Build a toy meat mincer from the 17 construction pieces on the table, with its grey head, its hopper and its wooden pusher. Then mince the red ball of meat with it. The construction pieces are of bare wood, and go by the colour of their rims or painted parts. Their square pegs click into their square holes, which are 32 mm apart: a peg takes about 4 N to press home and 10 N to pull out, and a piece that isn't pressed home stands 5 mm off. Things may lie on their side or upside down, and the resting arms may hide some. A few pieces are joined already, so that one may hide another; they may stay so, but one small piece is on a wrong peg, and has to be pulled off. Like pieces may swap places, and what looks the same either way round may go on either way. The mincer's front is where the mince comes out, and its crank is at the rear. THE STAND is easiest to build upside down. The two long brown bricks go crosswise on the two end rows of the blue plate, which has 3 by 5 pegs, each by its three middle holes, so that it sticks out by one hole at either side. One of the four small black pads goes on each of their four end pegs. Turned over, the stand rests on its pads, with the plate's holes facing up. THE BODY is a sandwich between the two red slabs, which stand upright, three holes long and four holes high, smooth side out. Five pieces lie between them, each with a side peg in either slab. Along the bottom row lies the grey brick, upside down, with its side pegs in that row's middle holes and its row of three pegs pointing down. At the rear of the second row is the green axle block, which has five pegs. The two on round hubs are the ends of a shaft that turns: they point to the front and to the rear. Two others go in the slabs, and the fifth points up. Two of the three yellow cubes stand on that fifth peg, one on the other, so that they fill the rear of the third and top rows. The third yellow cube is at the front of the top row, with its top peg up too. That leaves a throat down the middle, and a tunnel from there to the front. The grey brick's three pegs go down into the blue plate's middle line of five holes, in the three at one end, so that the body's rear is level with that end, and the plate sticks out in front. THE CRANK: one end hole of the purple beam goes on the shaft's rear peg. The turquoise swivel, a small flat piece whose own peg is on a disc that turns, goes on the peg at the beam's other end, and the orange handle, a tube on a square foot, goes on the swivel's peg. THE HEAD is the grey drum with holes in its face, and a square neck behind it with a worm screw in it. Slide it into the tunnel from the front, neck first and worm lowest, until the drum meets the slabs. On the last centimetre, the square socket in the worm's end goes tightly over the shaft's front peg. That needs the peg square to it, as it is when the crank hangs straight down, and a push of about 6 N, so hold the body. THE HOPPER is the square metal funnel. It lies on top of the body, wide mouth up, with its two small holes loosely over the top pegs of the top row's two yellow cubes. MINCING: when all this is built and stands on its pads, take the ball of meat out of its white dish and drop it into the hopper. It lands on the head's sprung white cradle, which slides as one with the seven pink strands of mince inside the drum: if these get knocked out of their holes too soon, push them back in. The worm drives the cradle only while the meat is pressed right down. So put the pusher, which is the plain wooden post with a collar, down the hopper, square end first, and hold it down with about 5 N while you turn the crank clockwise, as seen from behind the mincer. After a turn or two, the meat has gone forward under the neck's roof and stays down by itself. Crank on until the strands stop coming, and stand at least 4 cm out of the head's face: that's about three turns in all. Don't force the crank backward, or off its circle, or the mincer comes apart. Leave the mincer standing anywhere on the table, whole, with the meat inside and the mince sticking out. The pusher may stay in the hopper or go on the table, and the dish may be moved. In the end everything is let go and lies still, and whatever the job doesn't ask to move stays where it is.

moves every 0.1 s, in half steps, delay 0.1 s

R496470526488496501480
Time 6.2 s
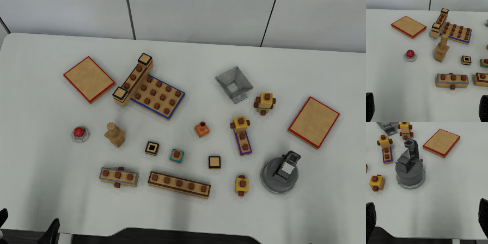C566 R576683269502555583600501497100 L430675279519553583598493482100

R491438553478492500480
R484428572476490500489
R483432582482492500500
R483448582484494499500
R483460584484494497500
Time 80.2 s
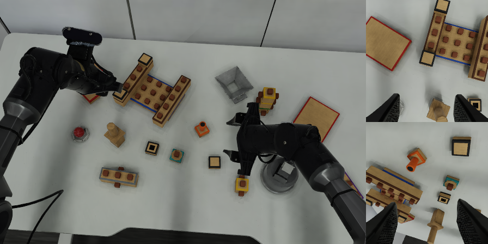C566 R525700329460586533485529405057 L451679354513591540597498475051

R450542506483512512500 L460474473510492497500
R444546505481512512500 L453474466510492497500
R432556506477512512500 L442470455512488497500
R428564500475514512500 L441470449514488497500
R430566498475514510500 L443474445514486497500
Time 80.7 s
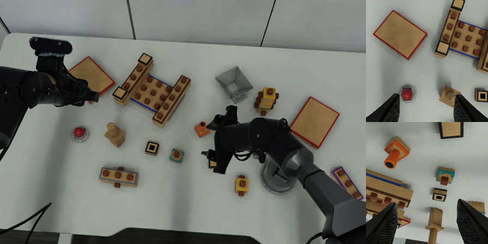C566 R515708329457587525479517404057 L442674346511589545598497481051

R431566494477516510500 L445478445514486499500
R439572495481514508500 L447482440514486499500
R446576497485512507500 L448486438516486499500
R452580500486510505500 L448490436514486499500
R468556501490508503500 L452498434516486499500
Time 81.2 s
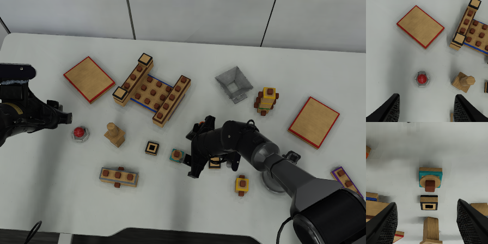C566 R503722328455588517471503404057 L430670333507584553600497491051

R484530501494504503500 L456502432516484501500
R494510503 L462506437514486501500
R498504502 L472502458510490501500
R498506502 L477506466510490501500
R500506500 L483508469510492501500
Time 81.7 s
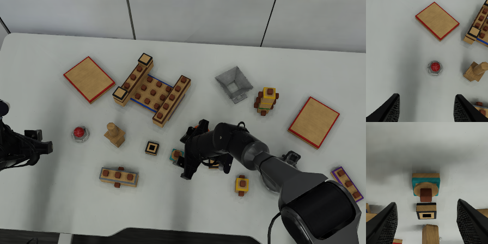C566 R500727328454587515470501405057 L422671318502579561600498501051

R500506500 L483510471510492501500
R500504500 L486508477508494501500
L488506483506494499500
L491504487506496499500
L491504489506496499500
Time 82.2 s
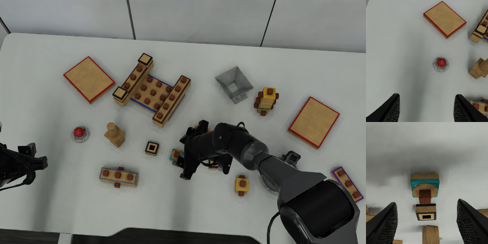C566 R499727328454587515469500405057 L419673313499577564600498505051

L491504489506496501500
L493504491506496501500
L493504491506496501500
L494502497
L494500501
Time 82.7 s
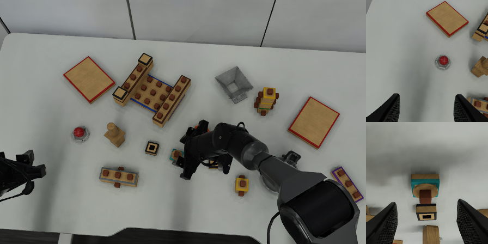C566 R499728328454587515469500405057 L418674310498575566600497507051

L494496505
L494496505
L494498505
L496498504
L496498504
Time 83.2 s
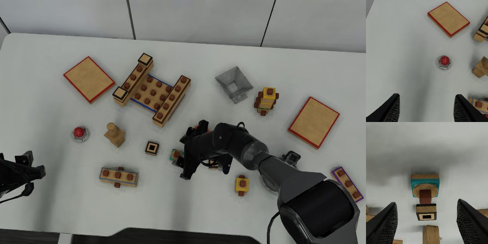C566 R499728328454587515469500405057 L418674309497575566600497507051

hold
hold
hold
hold
R498512502
R494522505
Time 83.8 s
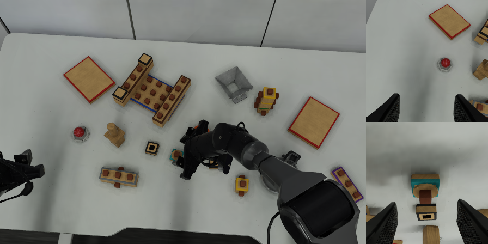C566 R499728328454587515469500405057 L418674310496574567600498508051

R494520503
R492518505
R490516505
R488516505
R490510505
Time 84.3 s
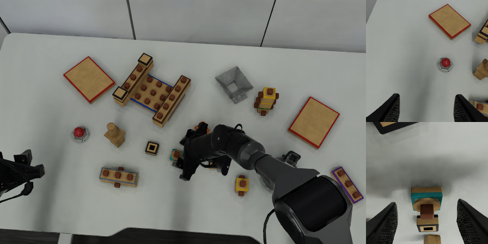C566 R499733328454588514469499405057 L418674310496574567600498508051

R490506505
R488506505
R488510505
R486510505502500502500
R490506505
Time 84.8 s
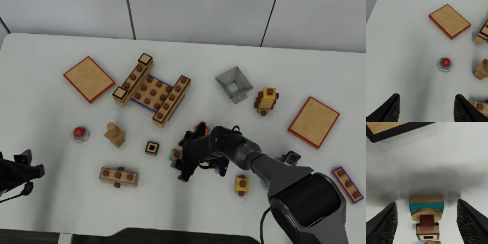C566 R498736329454588514469499405057 L418674310496574567600498508051

R490500505
R494500503
R494500501
R496500500500500500460
R496500500500500500460
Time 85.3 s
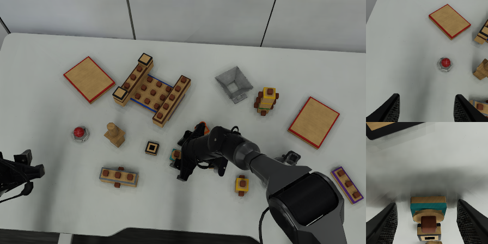C566 R498736329454587515468500405051 L418674310496574567600498508051

R496500498500500500460
R498500498500500500471
R498500498500500500471
R500500500500500500471
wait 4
R500476500 L520496520494514503506
R500452502 L538492543490528505506
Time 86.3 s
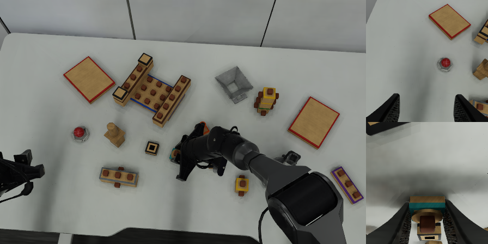C566 R497736329454587515468500405031 L418674310497574567600498507054

R518434517504504502490 L549490554489534507500
R535420531508506503490 L551494552489534507500
R544424538508508503490 L548496544489530507500
R556430545510510503490 L548500542489530507500
R564436547510510503490 L552502542489532507500
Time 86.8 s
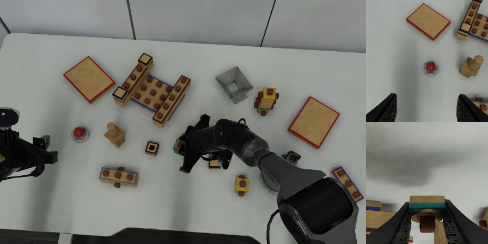C566 R502725335453586521464503407030 L427672320508579561599502485057

R566440546512510505490 L552504540489530507500
R570442546512510503490 L557508537489530507500
R572442544514510503490 L559508537491530507500
R572444538512510503490 L559510535491530507500
R573444536514510503490 L561512535491532507500
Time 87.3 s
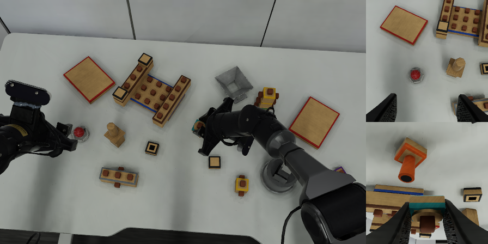C566 R513716343454583530457508410030 L437674328515583554594504467057

R577448531512512501490 L567514532491532507500
R577450529512512501490 L567516530491530507500
R581454525510512501490 L571520526491530507500
R584458521510512499490 L572522524491530507500
R582460517508512499490 L572522522491532507500
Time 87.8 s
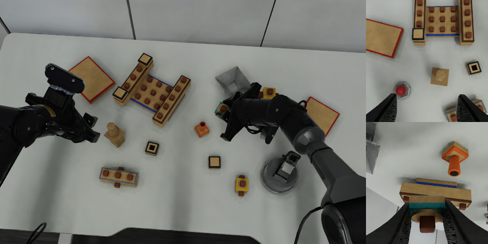C566 R530706352457580542448516416030 L451678335522587545584506446057

R585462513508512499490 L574524520491532507500
R587464510508512499490 L576526517491532507500
R589468506508512499490 L577528513493530507500
R591472502506512499490 L579532509493530507500
R592476496506514497490 L581534507493532507500
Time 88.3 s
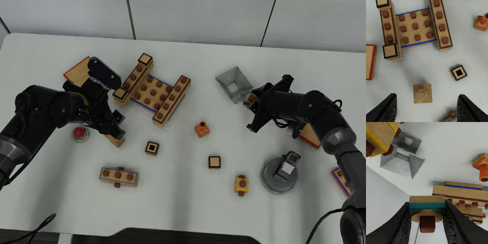C566 R547701355462577550440521423030 L465684339526590535571507430057

R590478494506514497490 L581534505493532507500
R589484488504514498490 L582536501493532507500
R591490482502514498490 L582538497493532507500
R589494480500512498490 L582538495493530507500
R588500472498514498490 L581540489493530507500
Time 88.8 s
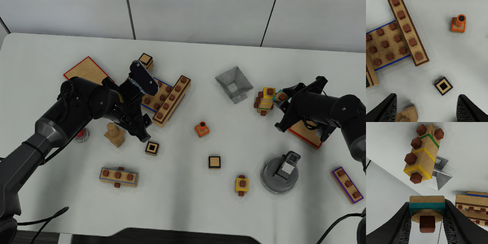C566 R565699354469577556433524430030 L481692340529592526554506416057

R585504466496514498490 L581542485493530507500
R581508465496514498490 L579544483493530509500
R579514459494512501490 L576544479493530509500
R576518453494512501490 L576546475493530507500
R572520451492512501490 L574546473495530507500
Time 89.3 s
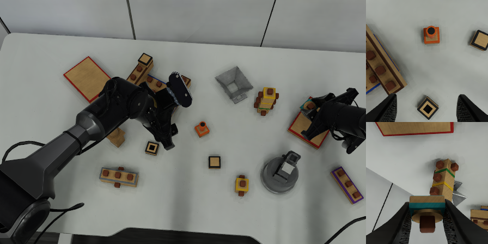C566 R580702349475579556427522436030 L495700338529594517539505408057

R568524448492514501490 L574548469495530507500
R563528444490514503490 L573548465495530507500
R559530441490514503490 L569546466495528507500
R555532439488512505490 L567548462495528507500
R550536435489512507490 L567550458495528507500
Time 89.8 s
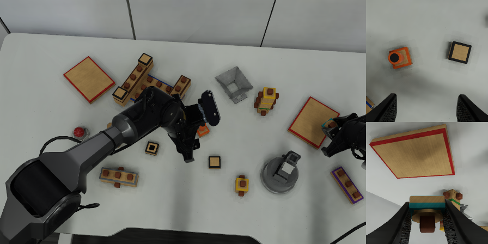C566 R594709339480583552420517442030 L509710333528595509520503402057

R546536434489512507490 L564550456495528507500
R540540430489514507490 L555558461495522507500
R534540431487514509490 L545564466494518505500
R528536435489512509490 L536564473496514504500
R522524452493508507490 L529546483498510502500
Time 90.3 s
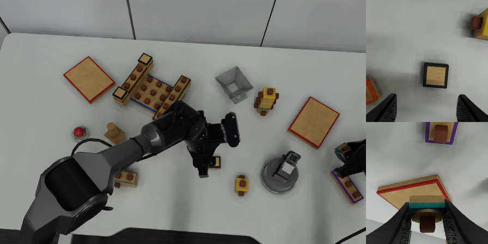C566 R603717326481587546414508450030 L519722326525597502505500400057

R511528465495504507490 L519522492500506500500
R504532476497502506490 L514504497
R502536478497502506490 L510498497
R502534482 L510498497
R505528486 L508498495
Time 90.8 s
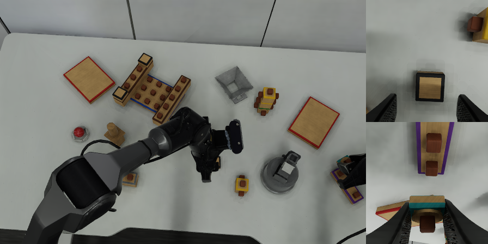C566 R604723320479587544413503451030 L521727324525597501502500400057

R507522487498504500490 L508498495
R507520487 L508500495
R505520488 L504500498
R505522488498502502490
R503518488
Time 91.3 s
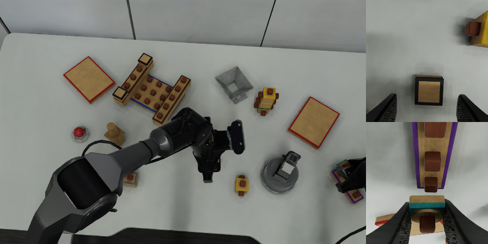C566 R605727319479588544412503452030 L522727324525597501501500400057

R503510490
R503506492
R503504492
R503504492
R503504492
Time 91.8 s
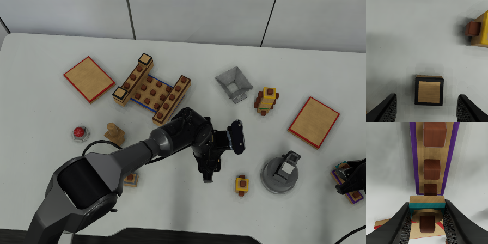C566 R606728318479588543412502453030 L522727324525597501501500400057

R501502494
R500502496
hold
hold
hold
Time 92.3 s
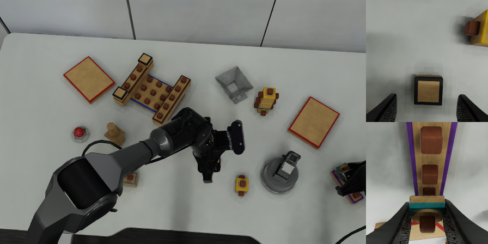C566 R606729317479588543412502453030 L522727324525597500501500400057

hold
R500500498500502500490 L502512500
L504520498
R498500498500502502490 L506526497
L506520499
L506518499
L504518498
L504520498
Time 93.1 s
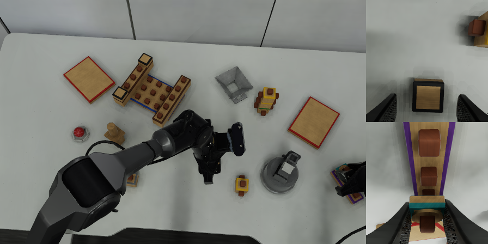C566 R606729317479588543411501454030 L523730324525597500501500400057

L504522498
L504524496
L502518496
L502512496
L500508496
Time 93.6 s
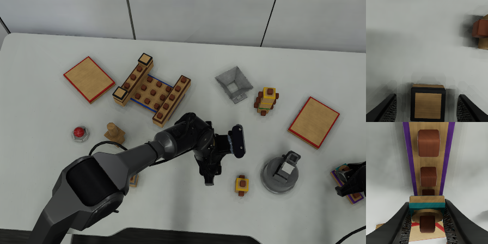C566 R606729317479588543411501454030 L523733324525597500501500400057

L500506498
L500506498498500500460
L500506498498502500460
L500504498500500500460
L500502500500500500470
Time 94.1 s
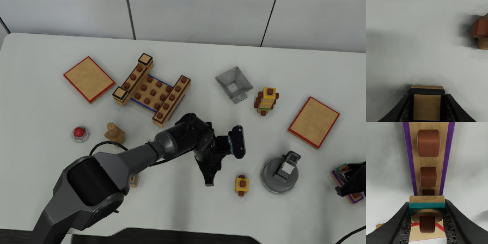C566 R606729317479588543411501454030 L523734324525597500501499400031

L500502500500500500470
L500502500500500500470
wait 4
R500502498498500500490
R498506496
R498510496496500502490
R498512496
R498510496
R500510498
R500510498
R500508498
R500508498
R500508498
R500504498
hold
